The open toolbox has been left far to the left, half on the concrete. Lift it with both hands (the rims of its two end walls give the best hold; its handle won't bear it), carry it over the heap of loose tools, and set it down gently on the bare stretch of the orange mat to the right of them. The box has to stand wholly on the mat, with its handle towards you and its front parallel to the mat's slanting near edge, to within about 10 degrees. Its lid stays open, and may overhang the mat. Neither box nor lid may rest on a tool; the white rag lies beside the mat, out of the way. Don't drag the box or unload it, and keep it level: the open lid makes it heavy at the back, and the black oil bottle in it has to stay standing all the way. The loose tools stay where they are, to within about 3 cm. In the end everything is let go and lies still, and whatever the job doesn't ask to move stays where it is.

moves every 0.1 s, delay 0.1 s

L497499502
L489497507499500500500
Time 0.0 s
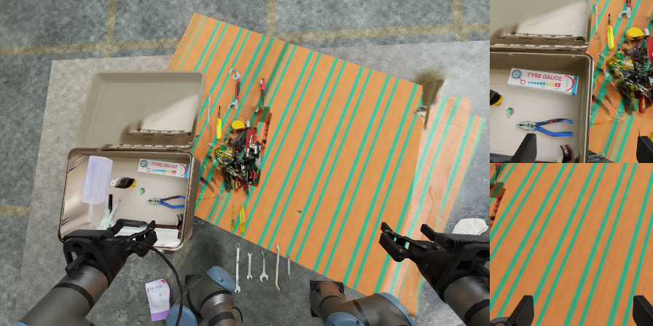C581 R586643227504588547600498496088 L414643229500588548600501498088

L476494514498500501500
L462492522496500501500
L449492530495500501500
L437494536494500501500
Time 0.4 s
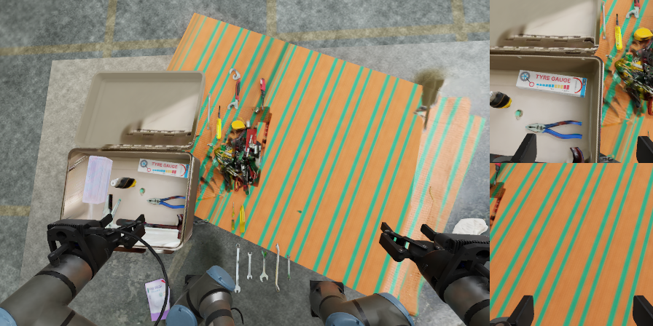C581 R586643227504588547600498496088 L405641234499589545600502498088

L426500540494500501500
L415506543493500501500
L406514546492500501500
L400523546491500501500
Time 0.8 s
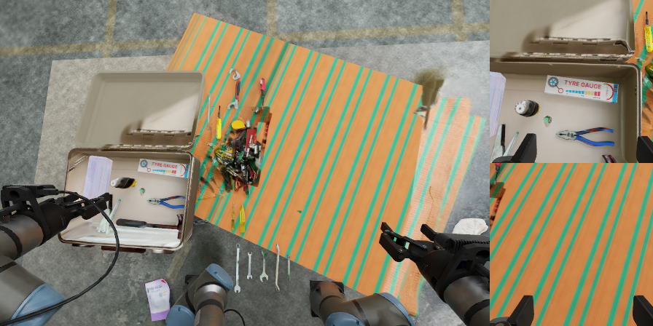C581 R586643227504588547600498496088 L377642249498593537600503498088

L395535544491500501500
L392546540491500500500
L392556536492501500500
L395564531492501499500
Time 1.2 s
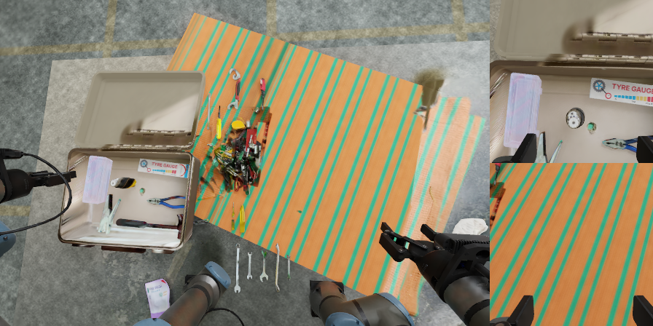C581 R586643227504588547600498496088 L339655265497596526600503498088

L401571524492501499500
L408576518492501499500
L418577512493501499500
L429573507494501499500
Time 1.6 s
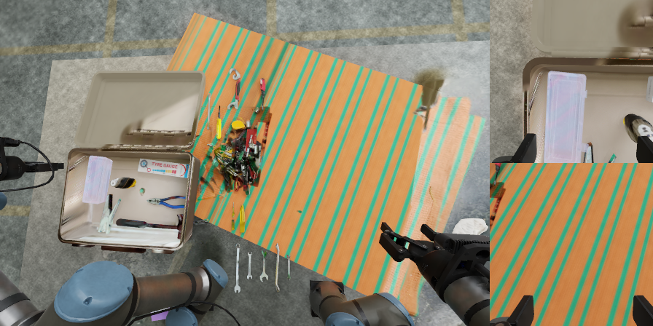C581 R586643227504588547600498496088 L303681274499599516600502496088

L441567503495501499500
L454557501495501499500
L467544499497501499500
L480527499
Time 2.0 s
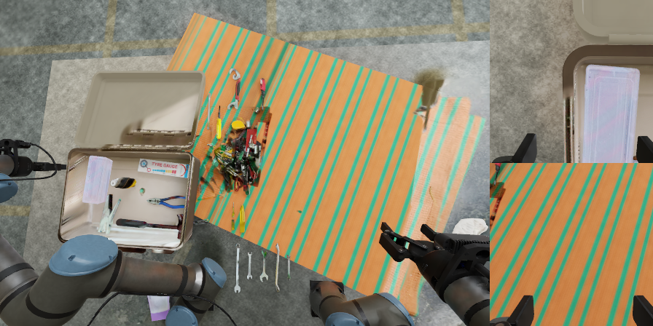C581 R586643227504588547600498496088 L282705276500600510600500494088

L491512499
L497503501
hold
hold
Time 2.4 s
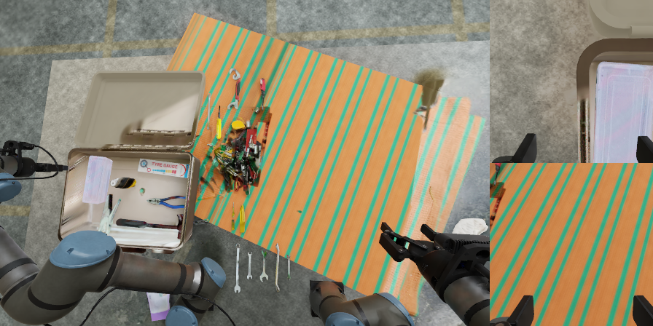C581 R585643227504588547600498496088 L279709276501600509600500494088

hold
R497499503
R489498511499500501500
R475496524497499502500
R460495538495499503500
R445497548494499504500
R431500556492499505500
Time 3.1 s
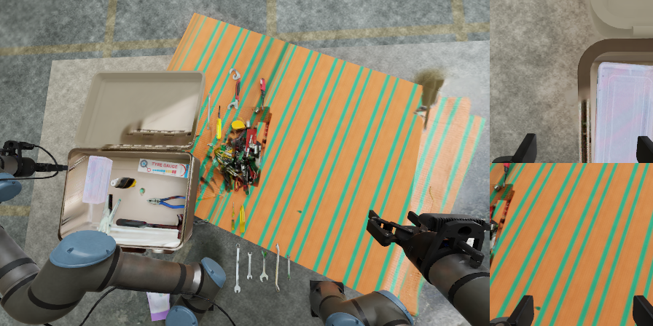C581 R575642237501590544600501497088 L279709276501600509600500494088

R416506560491499505500
R401513563490499504500
R387523561490499503500
R375532556489499502500
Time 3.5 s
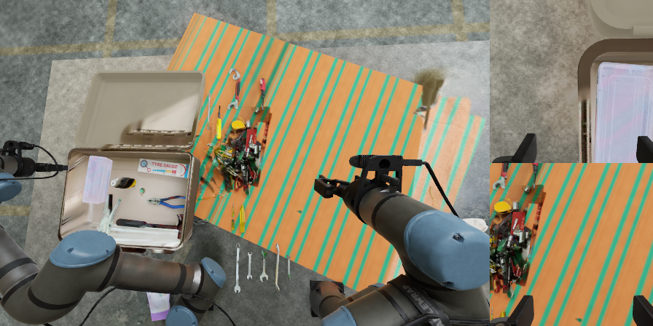C581 R543644259495594533600506497088 L279709276501600509600500494088

R366543546488500502500
R361554535488500501500
R360564523488501500500
R363571510489500498500
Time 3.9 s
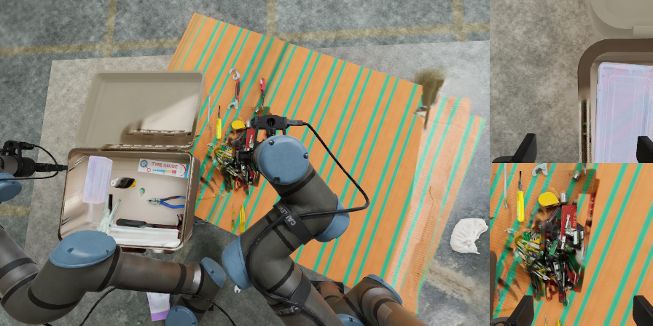C581 R494661276493598519600508497088 L279709276501600509600500494088

R369575498490501497500
R380576488491500497500
R395574480492501497500
R411569476493501497500
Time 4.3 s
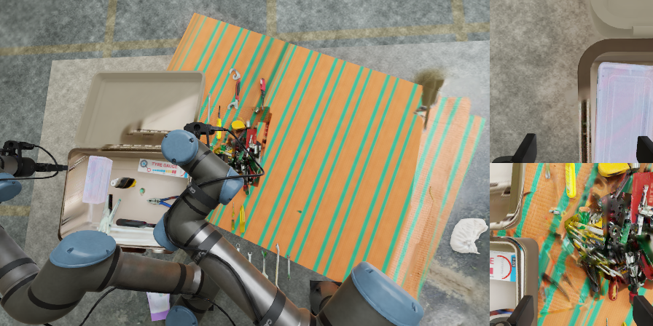C581 R447687275496600507600504495088 L279709276501600509600500494088

R430559476495501496500
R448545480496500497500
R469528486
R487513493
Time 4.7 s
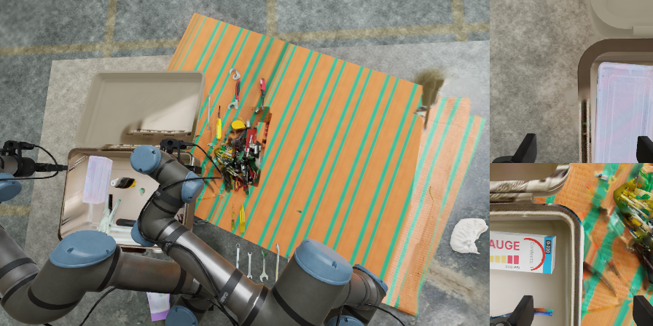C581 R423707268500600500600500494088 L279709276501600509600500494088

R496504498
R500502500
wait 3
R500507499500500500494 L501506499499500500494
R501512498500500500494 L503511498499500500494
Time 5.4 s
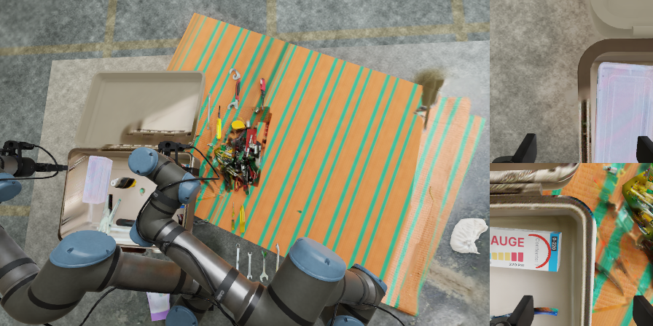C581 R421709267500600500600500494088 L279710276501600509600500494088

R501513498500500500494 L503512498499500500494
R501511498500500500494 L504512499500500500494
R500511498500500500494 L503510500500500500494
R500511498500500500494 L504511499500500500494
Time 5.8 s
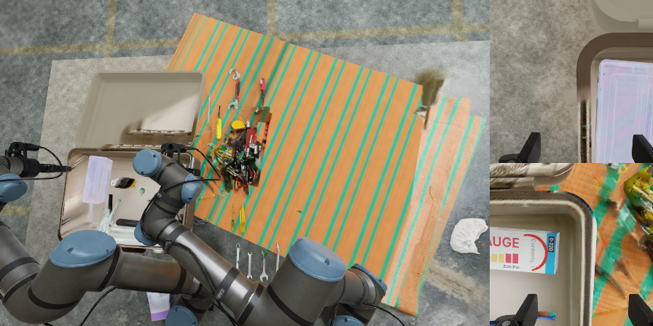C581 R421714266500600500600500494079 L279714275501600508600500494079

R500510499500500500484 L503508500500500500484
R500510499500500500484 L503509500500500500484
R500511499500500500485 L502507500500500500484
R500509499 L502508500
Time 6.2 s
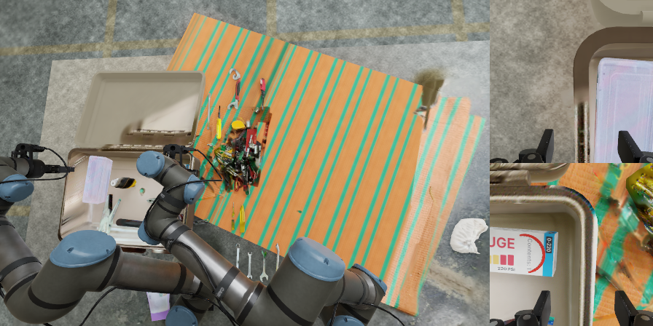C581 R422717266500600500600500494061 L280718274501600508600500494060

R500508499500500500484 L502508500500500500484
R500507500500500500484 L502508500500500500484
R499508500500500500485 L502508500500500500486
R499507500 L501506501
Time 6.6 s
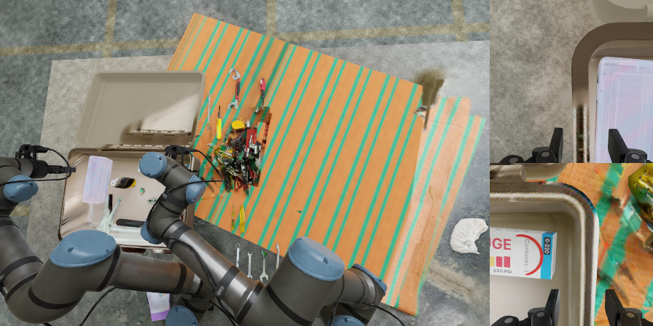C581 R422720266500600500600500494044 L280721274501600508600500494044

R500506499 L501506501
R500505499 L501506500
R500504499 L501505500
R499503500500500500484 L502505500500500500484
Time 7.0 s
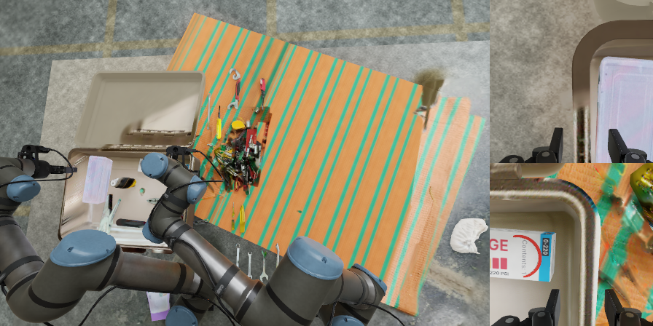C581 R422722266500600500600500494044 L280722274500600509600500494044

R500504500500500500484 L501504500500500500484
R500504500500500500486 L502504500500500500486
R500504500 L501503501
R499503500 L501503500
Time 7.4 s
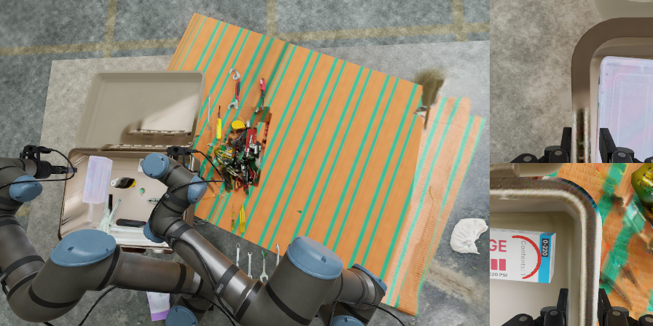C581 R422723266500600500600500494028 L280724274500600509600500494028

R500504500 L501503501
R500503500 L501503501
R500503500 L501504500
R499503500 L502504500
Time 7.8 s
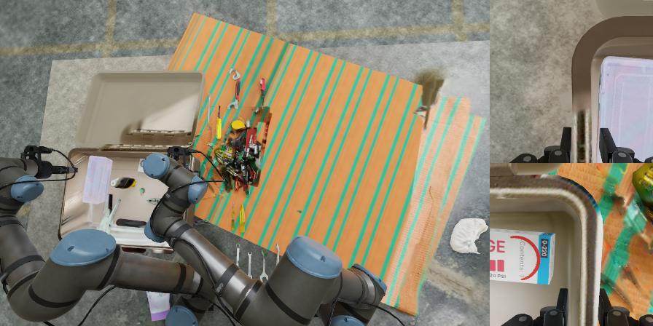C581 R422724266500600500600500494029 L280725274500600509600500494028

R500503500 L502504500
R500503500 L501503500
R500503500 L501504500
R500503500 L501504500
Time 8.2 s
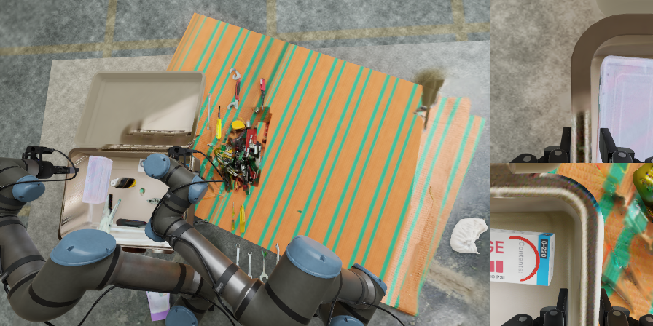C581 R422725266500600500600500494029 L280726274500600509600500494028

R500503500 L501503500
L501501501
L501501500
hold
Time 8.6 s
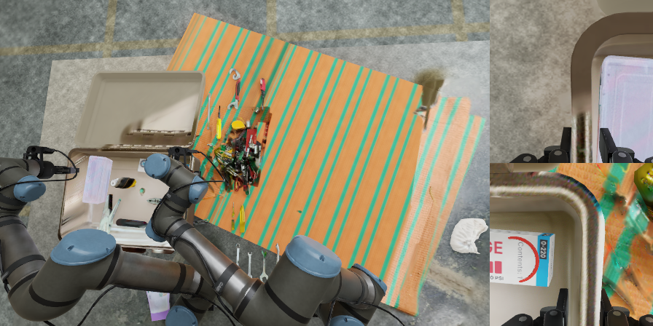C581 R422726266500600500600500494029 L280726274500600509600500494028

hold
hold
hold
R500500500500500500482 L501499501500500500482
R500500500500500500482 L501499501500500500482
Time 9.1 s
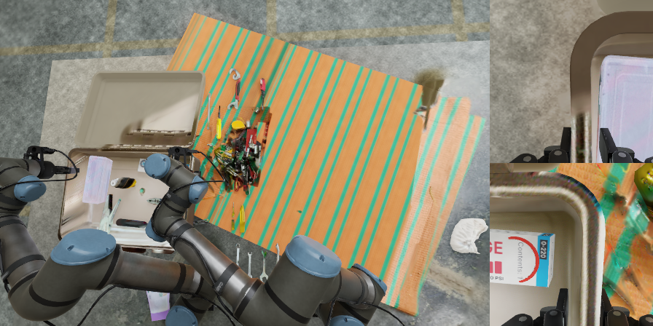C581 R422726266500600500600500494028 L280727274500600509600500494028

R500500500500500500483 L501499500500500500483
R500500500500500500495 L500499500500500500495
R500500500500500500495 L500499500500500500495
R500500500500500500495 L500500500500500500495
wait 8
R500499500500500500485 L500498500500500500485
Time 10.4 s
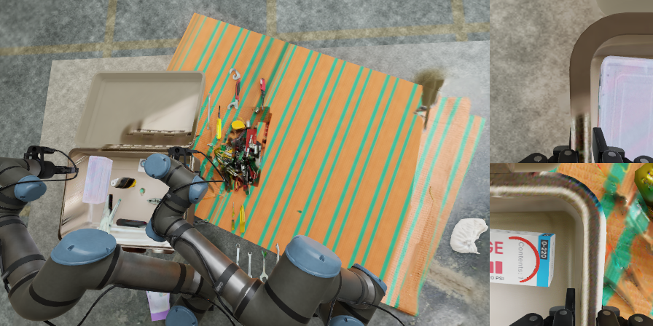C581 R422726266500600500600500494016 L280727274500600509600500494016

R500497500 L500497500
R500496500 L500496500
R500495500 L500495500
R499493500 L499493501
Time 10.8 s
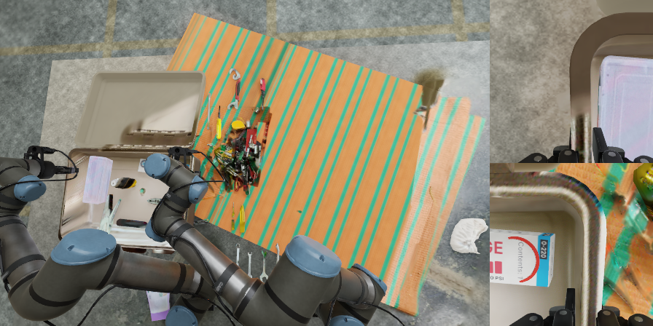C581 R422726265500600500600500494016 L281727274501600508600500494016

R499492501 L499491501
R498490501 L498490501
R498489501 L498489501
R498488501 L498487501
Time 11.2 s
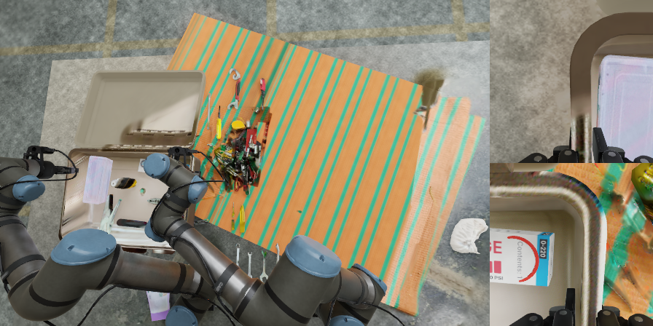C581 R422726265501600499600499494016 L281726274502600508600499494016

R498487501 L498487501
R497483501 L497485502
R497481501 L497483502
R497478502 L498480502
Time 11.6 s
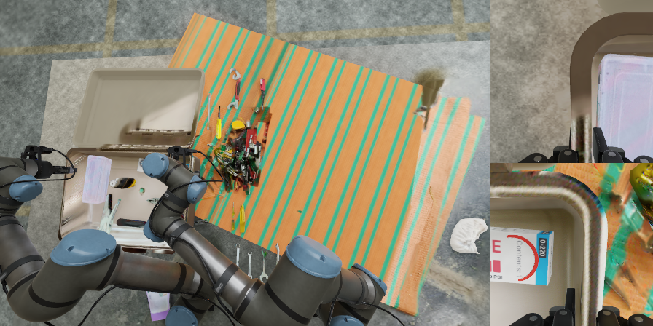C581 R422724265501600499600499494016 L281724274502600508600499494016

R498477502 L498478502
R498475504 L498477504
R498475505 L498477505
R498476507 L499477507
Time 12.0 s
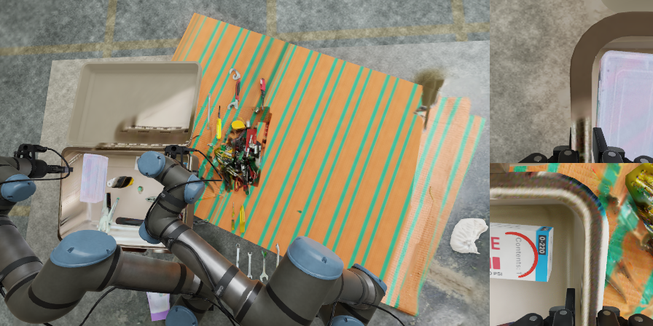C581 R422718266501600499600499494016 L281718275502600508600499494016

R500500500500500500490 L500500500500500500490
R500500500 L500500500
R498500499 L498500499
R495501498 L495495499
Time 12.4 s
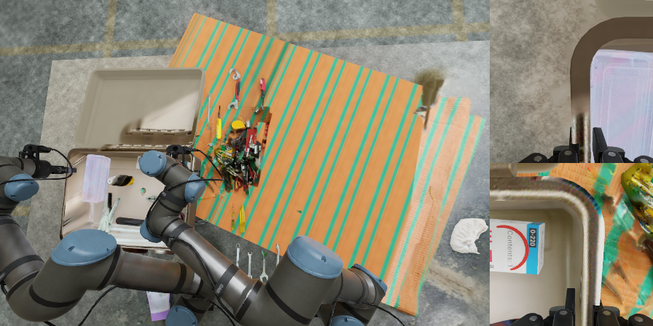C581 R424721265503600498600497494016 L282722274504600506600497494016

R496504495 L496499498
R497505493 L497506495
R497505494 L497506495
R497507494 L497506495
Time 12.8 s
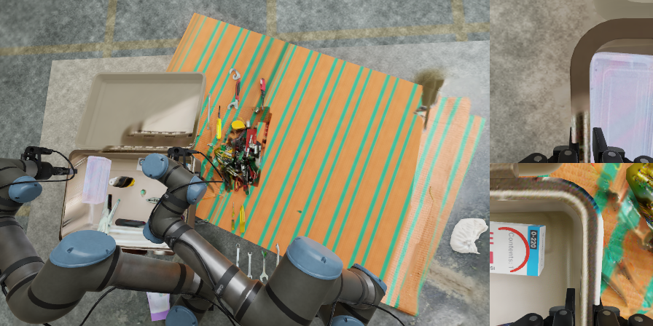C581 R423724264502600499600498494016 L282724273502600508600498494016

R498507494 L498510493
R498512491 L498514491
R497515490 L497519490
R497519488 L498516491
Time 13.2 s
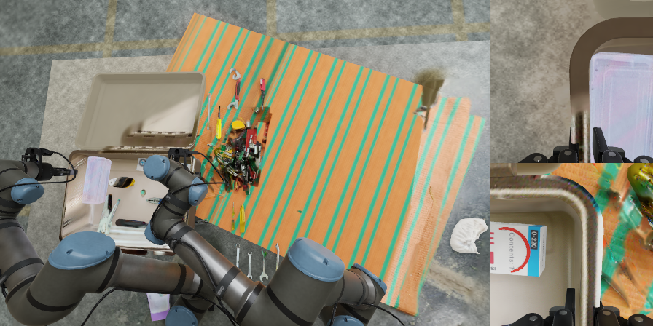C581 R423724264501600500600499494016 L282724272502600508600499494016

R497517488 L496524488
R497515488 L497524487
R496511490 L495528487
R494509490 L493525487
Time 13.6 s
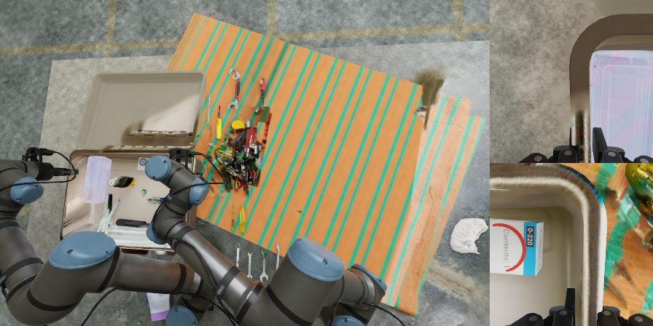C581 R424726264502600499600498494016 L283725272503600508600498494016

R493506489 L492524487
R492505489 L491525487
R494505490 L493520487
R492503489 L490524486
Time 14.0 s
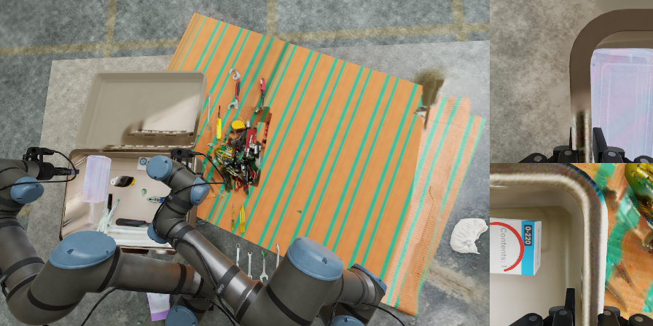C581 R425727264503600499600497494016 L284725272504600507600497494016

R488503487 L488520486
R491503488 L489516486
R490500489 L488522485
R492500490 L489516486
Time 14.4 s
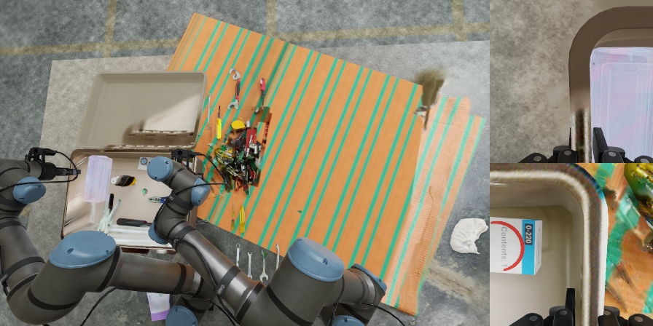C581 R425728263502600500600498493016 L284726272504600507600497494016

R491499491 L489522485
R492499492 L490515487
R496499497 L492517489
R497499498 L494509492
